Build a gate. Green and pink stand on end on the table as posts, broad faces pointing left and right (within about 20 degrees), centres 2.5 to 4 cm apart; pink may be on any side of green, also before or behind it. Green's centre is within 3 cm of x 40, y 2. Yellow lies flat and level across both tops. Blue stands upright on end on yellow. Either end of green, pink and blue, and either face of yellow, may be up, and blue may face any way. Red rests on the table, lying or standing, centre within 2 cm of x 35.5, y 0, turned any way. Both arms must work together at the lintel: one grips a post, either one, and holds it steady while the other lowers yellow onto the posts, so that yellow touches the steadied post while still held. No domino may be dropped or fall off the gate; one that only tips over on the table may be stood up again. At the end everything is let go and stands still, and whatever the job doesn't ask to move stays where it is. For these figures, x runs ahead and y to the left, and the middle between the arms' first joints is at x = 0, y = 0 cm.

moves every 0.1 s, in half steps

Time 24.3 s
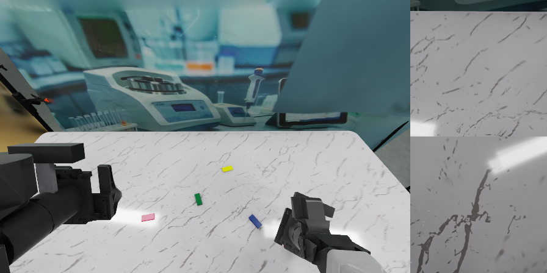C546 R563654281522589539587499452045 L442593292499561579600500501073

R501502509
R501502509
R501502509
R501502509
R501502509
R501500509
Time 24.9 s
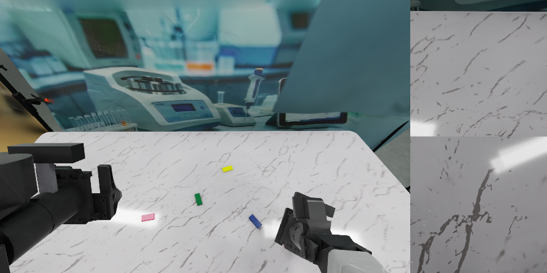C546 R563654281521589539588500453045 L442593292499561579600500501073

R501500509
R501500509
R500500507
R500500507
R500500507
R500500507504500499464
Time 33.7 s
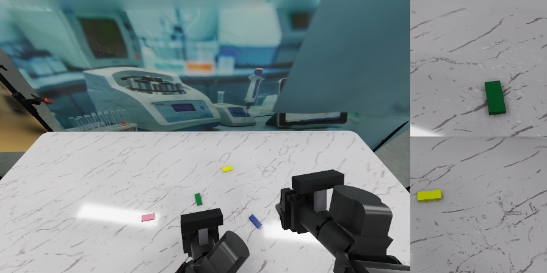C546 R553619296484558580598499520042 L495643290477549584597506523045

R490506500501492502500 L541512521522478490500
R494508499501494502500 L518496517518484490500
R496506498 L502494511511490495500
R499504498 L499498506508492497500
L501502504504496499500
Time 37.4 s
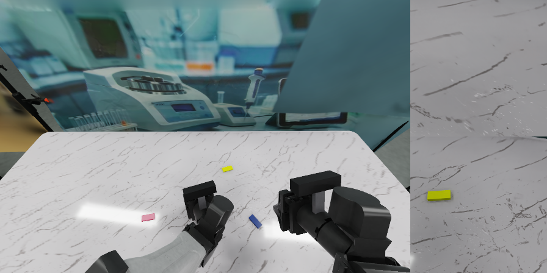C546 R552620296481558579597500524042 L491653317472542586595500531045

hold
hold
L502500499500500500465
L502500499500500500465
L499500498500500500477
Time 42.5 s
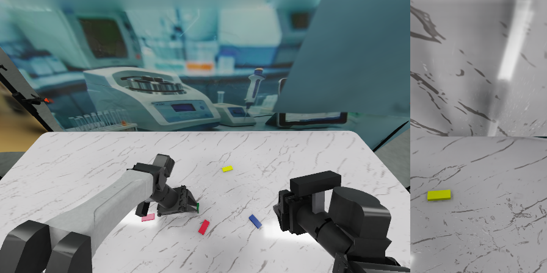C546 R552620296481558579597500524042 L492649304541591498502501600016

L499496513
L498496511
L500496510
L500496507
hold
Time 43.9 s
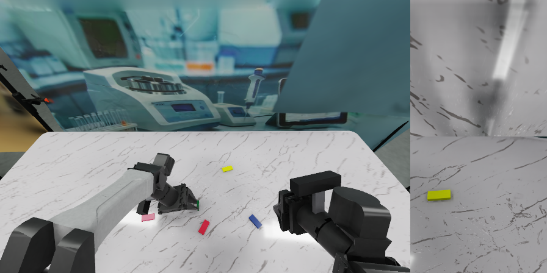C546 R552620296481558579597500524042 L492650306541591501501499600016

L498510494498500501540
L498508494498500501540
L499508491497500499540
L499508491497500499529
L499508491497500499511
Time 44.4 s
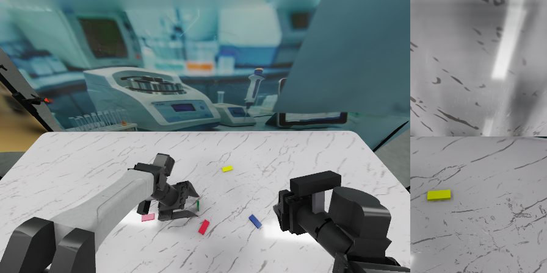C546 R552620296481558579597500524042 L492650306541591501501499600070

L499506491497500499507
L499502496
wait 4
L501490502502500499500
L501484502504500499500
L499466506509500499500
L497450507512500497500
R475496502500488500500 L481432508515502497500
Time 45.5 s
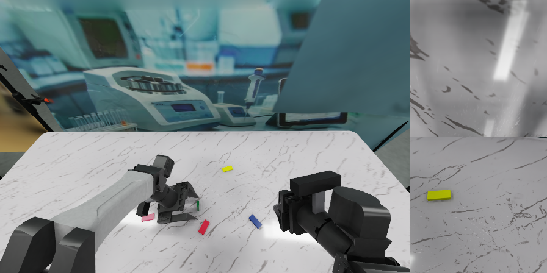C546 R552620296481558579597500524042 L491651306541591500501499600073

R453492505500476500500 L465416509518504498500
R416486508501458502500 L443412502522512507500
R385482512501440502500 L431416494525520515500
R365484519504428502500 L426422483532532529500
R357492517504422502500 L421426476538542542500
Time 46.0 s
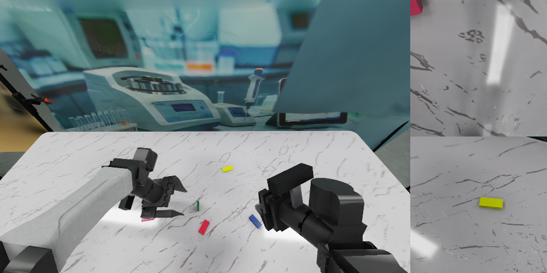C546 R536618297460558571587501549042 L480640306537593508508488599073

R355508514504420502500 L418428471544550550500
R354516509504420502500 L413434467545554556500
R354522509505420504500 L407444462544554557500
R354522509506418506500 L402452462541552561500
R355526511508418504500 L401452468543552560500
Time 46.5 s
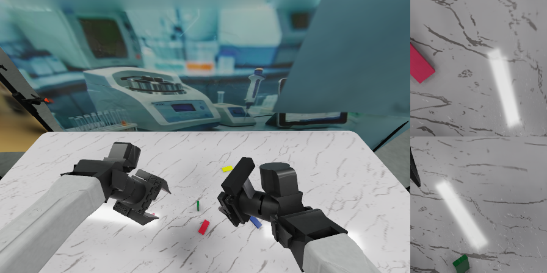C546 R509624299431558543555503584042 L465630300514596525542472586073

R354532509508418504500 L404448476546554561500
R356544505507418507500 L404444480549554561468
R359552501507418507500 L404442483549554561468
R365564497504422507500 L405440485550554563481
R371570495504424507500 L406438489550554563500
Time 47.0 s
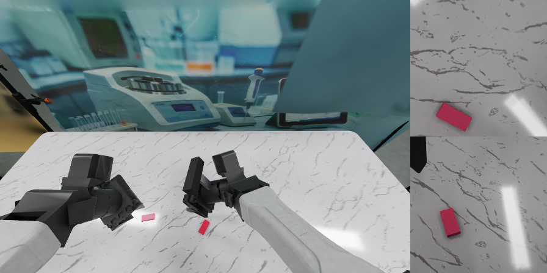C546 R483635303418556507510502599042 L450623293496588547575471559040

R392564491504434507500 L407436491550554563500
R413556489502444506500 L410434491551554562500
R448534484501462504500 L412434492549552561500
R472516487501478504500 L417434491548554560500
R487506485501486504500 L433438497543548553500
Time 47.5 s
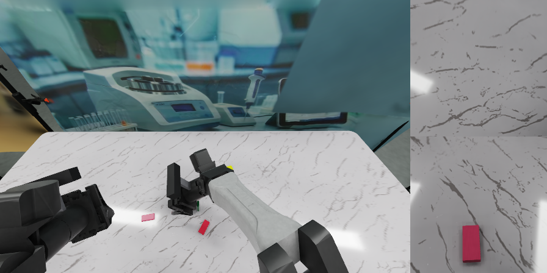C546 R471644302418555486484501599042 L432615288487569571595488530039

R489504491499492506500 L447444500537544547500
R487502495501492504500 L475456505527534533500
R487502495501494504500 L491466508517524522500
R488504496499496503500 L501476509511516512500
R489504498 L503480505508510509500
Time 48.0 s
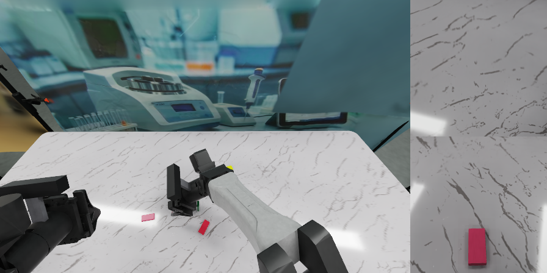C546 R471643301417554484482501598042 L427611288489559580599499514039

R493504500 L501484502506506506500
R496504501 L500486500506504506500
L502486499505502504500
L502490499
L500494500
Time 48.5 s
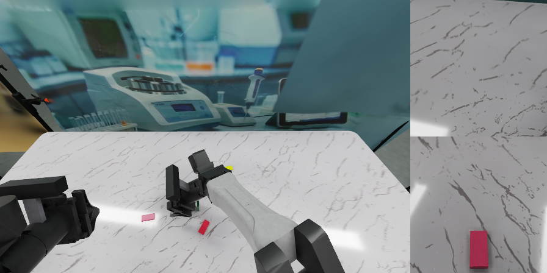C546 R470644301417554483481501598042 L427609288489556582599501512039

hold
hold
hold
R474500498
R447500493500500500500
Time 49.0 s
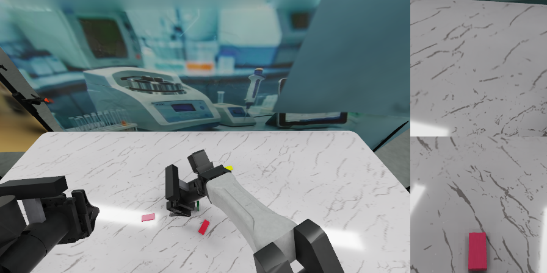C546 R468644301417553483481501598042 L427609288489556582599501512039

R413500486501498502500
R391500485
R405508492
R426516502499508498500
R465530512499510498500
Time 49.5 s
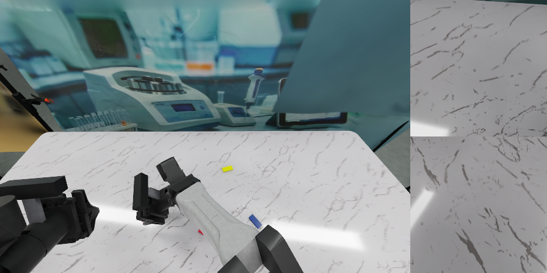C546 R448645295417551478475500597042 L427609288489556582599501512039

R490540521499512496500
R506542523499510496500
R510544518499510496500
R512540514499508496500
R512538511499508496500
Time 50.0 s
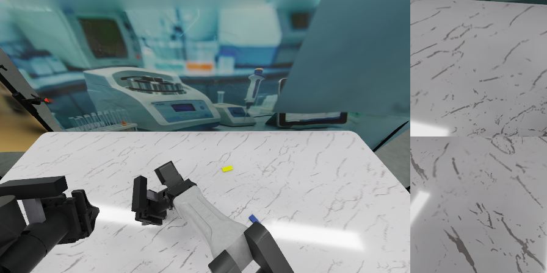C546 R446651296416551480477499597042 L427609288489556582599501512039

R514532510499506496500
R514526507498506494500
R514520507498506494500
R516518506498506494500
R516518506498506494500
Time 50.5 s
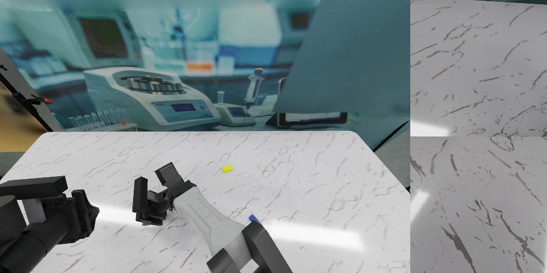C546 R446652296416551481477499597042 L427609288489556582599501512039

R516518506498506494500
R515516504497506495500
R512512507498506497500
R508506504
R507506503
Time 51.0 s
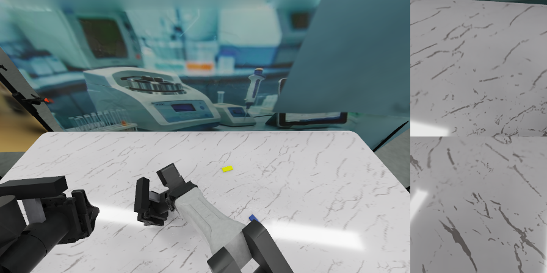C546 R447654297416552481478500598042 L427609288489556582599501512039

R507506503
R506504501
R506504501
R506504501
R506504501
R506504501
R506504501
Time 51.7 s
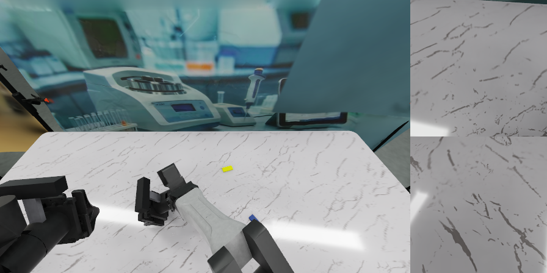C546 R447654297416551481478500598042 L427609288489556582599501512039

R506504501
R506504501
R506504501
R506504501
R503500501
R501496502
R501492502
R499490503
R501490502501502497467
R501490502501500497467
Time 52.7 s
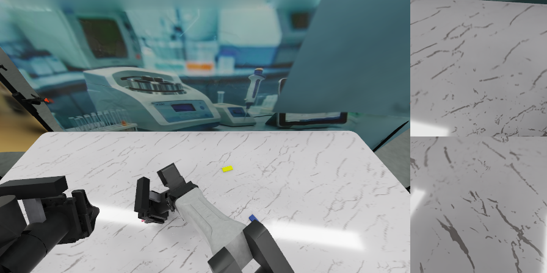C546 R448654298417553483480500598023 L427609288489556582599501512039

R497490499500498500479
R493490493498496501494
R493490493498496501494
R493490493498496504494
R491490494498496504490
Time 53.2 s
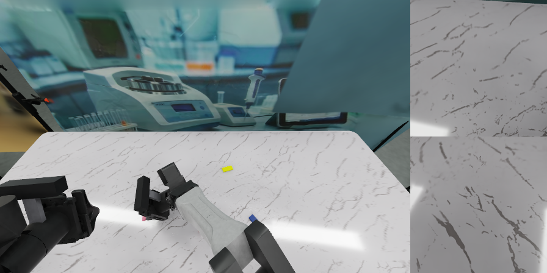C546 R449654298418554484482500598016 L427609288489556582599501512039

R490490492499496506490
R491492494499496506490
R492492496501496504490
R492490496501496504490
R492488496501496504490
R493472497
R494458499
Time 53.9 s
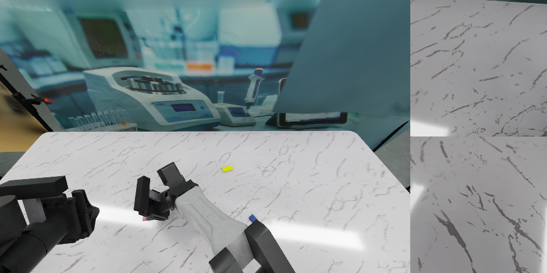C546 R449654298418555484482502598016 L427609288489556582599501512039

R503430501492504503490
R507402503489510502490
R519372507477522498490
R530348509469532497490
R542340512459544494490
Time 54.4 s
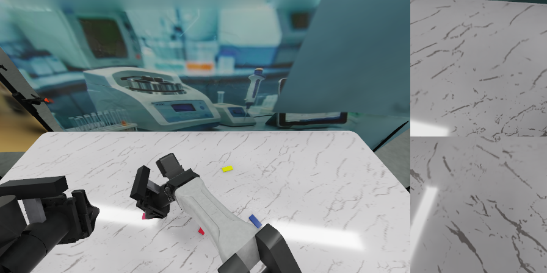C546 R452642297420557483491518598016 L427609288489556582599501512039

R553348510452552489490
R556370501445556486490
R555392492440556483490
R553410486437558482490
R552416487438558484490
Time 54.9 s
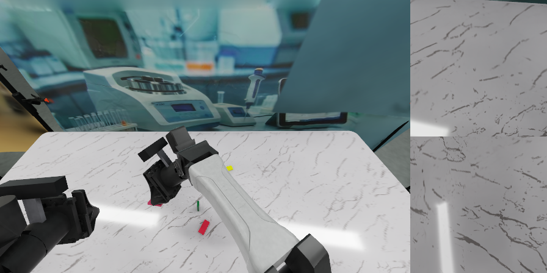C546 R462623299422561490526547584016 L427609288489556582599501512039

R550428488439560485490
R549432491439562485490
R547436495442562486490
R542434498446562488490
R539442500447564490490
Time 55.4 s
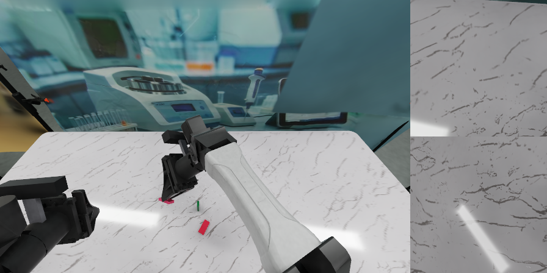C546 R470616298426567493556566550016 L427609288489556582599501512039

R537450501447564490490
R536452503448566491490
R535448505451566492490
R533450506453566491490
R533456509453566491490
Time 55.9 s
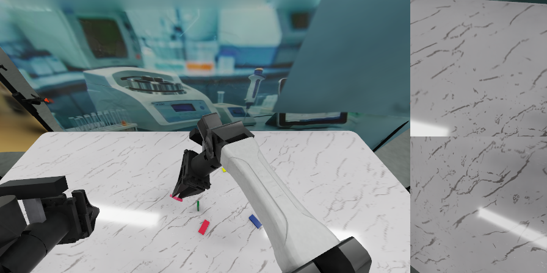C546 R479613299432573496574568495016 L427609288489556582599501512039

R533468509453568491490
R534474511453568491490
R536484514454570493490
R535488520457570493490
R535500523458570492490
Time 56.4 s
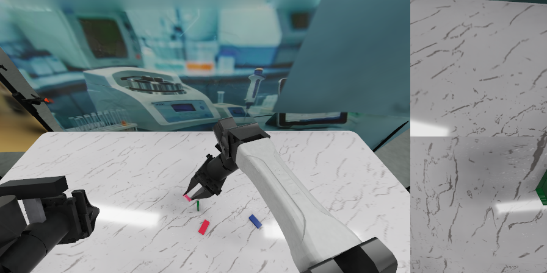C546 R487615300439579495567548444016 L427609288489556582599501512039

R532506529462570494490
R532518534465570495490
R534526535467572494490
R534534540472568495490
R531538542477566494490
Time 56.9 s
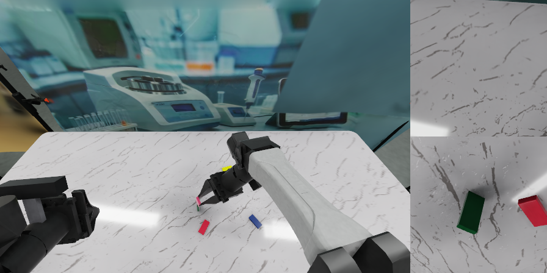C546 R495626301445583493540518410016 L427609288489556582599501512039

R527538544482560495490
R525538544488554496490
R522534543493548497490
R521532541496544498490
R517526539500536500490
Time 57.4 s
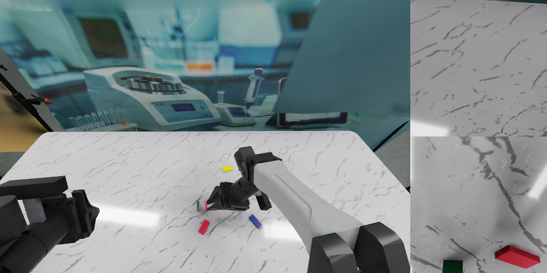C546 R501640303449586493512499401016 L427609288489556582599501512039

R511522538504528499490
R505518535508518502490
R501520533511512502490
R499526527512508504490
R500532524509506503490
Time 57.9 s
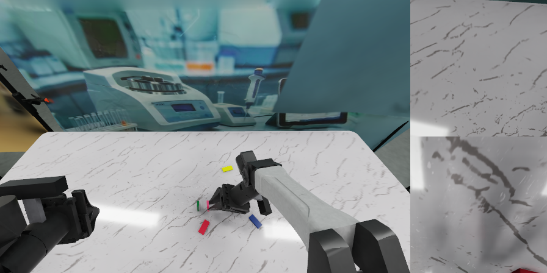C546 R502645304450586496504498400016 L427609288489556582599501512039

R500532522509504503490
R498530523509504503490
R499522520508504502490
R501514519507504503490
R501508519507504503490
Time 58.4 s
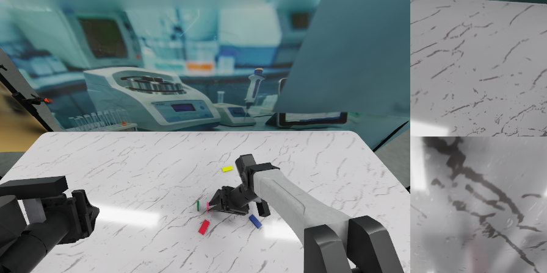C546 R502648305450586497504499400016 L427609288489556582599501512039

R500508517507504503490
R500508517507504503490
R501508516507504503490
R499506513
R500504510
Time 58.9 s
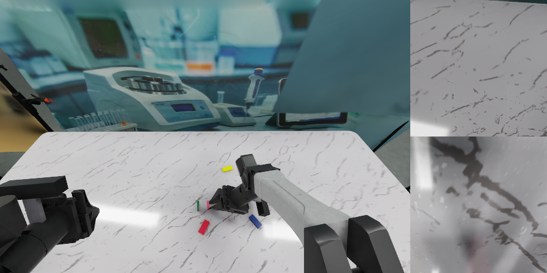C546 R502649307449586500502502400016 L427609288489556582599501512039

R499502506
hold
hold
hold
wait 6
R499504498 L522508514502512499507
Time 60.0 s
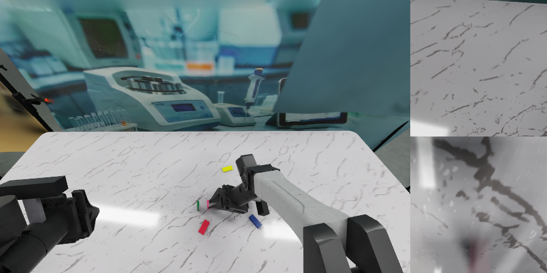C546 R502649308449586501502503400016 L427609288489556582599501512040

R499508498 L542518530502522499507
R500512500 L573532554504540499504
R498516501 L599542575508556497500
R499512503 L615546589512566497500
R499508506 L623548593515570497500
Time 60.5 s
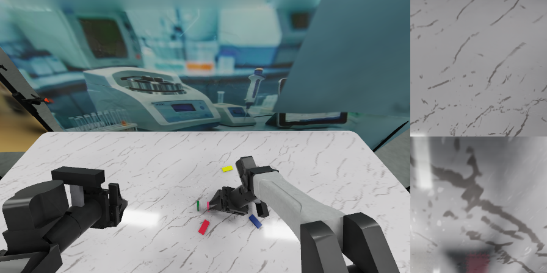C546 R502651307449586500502501400016 L442618299512559580599499486046

R499504506 L627542595519572497500
R499504506 L629532598523574494500
R499504506503500501540 L628518604527574494500
R499504506502500499540 L630506610529574493500
R499498506504500499540 L632504609530576491500
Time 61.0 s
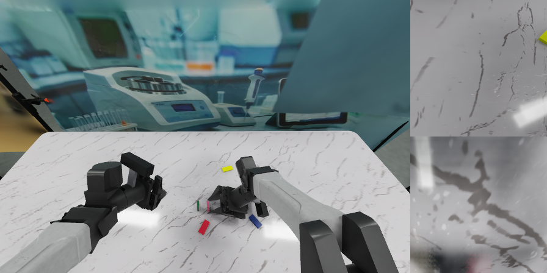C546 R502652307449586500502502400053 L465632316547556568584495446046

R501490504504500499528 L633512601529576493500
R500472507509500499511 L629520591526576492500
R501456509513500501506 L628528582522576493500
R514440510516500502500 L621528572519572492500
R528422513517498500500 L612532559513568494500
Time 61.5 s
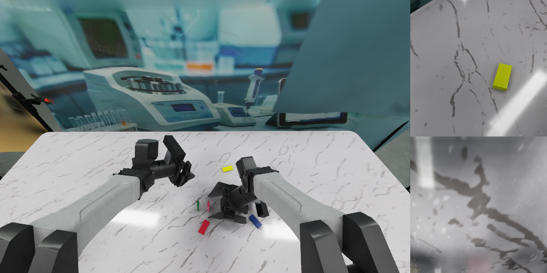C546 R503651308449586501501502400072 L488639337575546548553501415046

R547416512524492500500 L591530535508558494500
R559418508531486499500 L573528518504548495500
R559430506544472497500 L544522494499532498500
R555442499554462495500 L524516486496520498500
R546456493563452493500 L514512481496512498500
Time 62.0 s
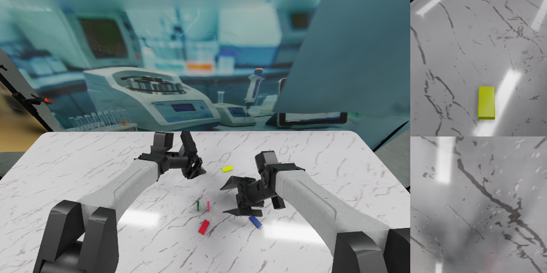C546 R515643309448585512510520403072 L498642342584544532535503406046

R539464493569446492500 L510508486499510498500
R534464501575444493500 L509506492499508498500
R531462506579442492500 L510506493499506498500
R527458511582442493500 L509506496
R522458512585442493500 L507506496
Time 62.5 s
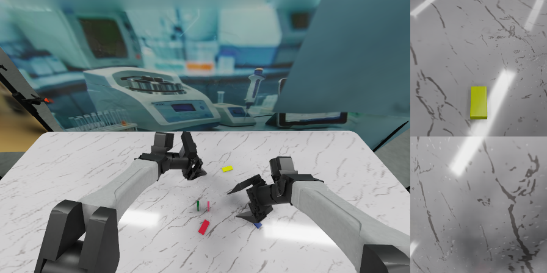C546 R522644307445580525538551423072 L499643341585544529532502405046

R519460511585442493500 L506504498
R518462509585442493500
R515462512584442492500
R513462513585442491500
R511462512586444492500
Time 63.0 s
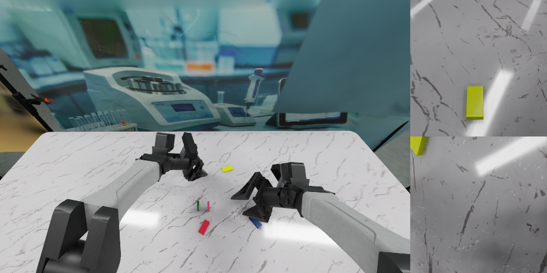C546 R526644306437568537558573464072 L499643340585544528531501405046

R509462510586444492500
R509462510586444492468
R509462510586444492468
R507462510586444492481
R504462507585444491500
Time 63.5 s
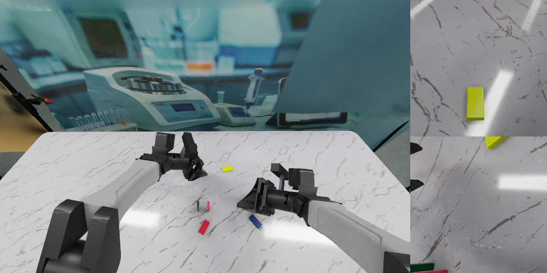C546 R528645305425553541563576515039 L499643340585544529531502405046

R503466505585444491500
R501470504585444491500
R498474501584444492500
R496480501581444491500
R492486498579446492500
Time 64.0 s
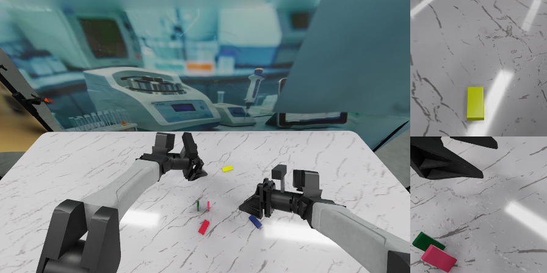C546 R529643305415538536552555565040 L499643340585544529531502405046

R489494495575446493500
R487498495570448493500
R485496496568450493500
R482492498566454494500
R479490497564456495500
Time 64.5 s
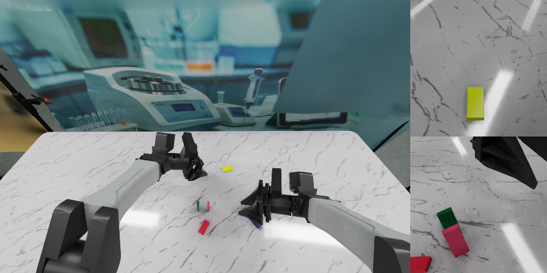C546 R528646304408531523531522593040 L499643340585544529531502405046

R479490497554462497500
R478492496545466499500
R481488496531476499500
R483484497520484501500
R487482499513490501500
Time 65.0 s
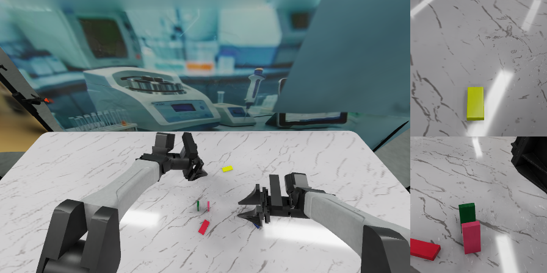C546 R526647303405529515517503599040 L499643340585544529531502405046

R488482503510494500500
R489482505508494502500
R489484505506496501500
R492484506506496501500
R495488503
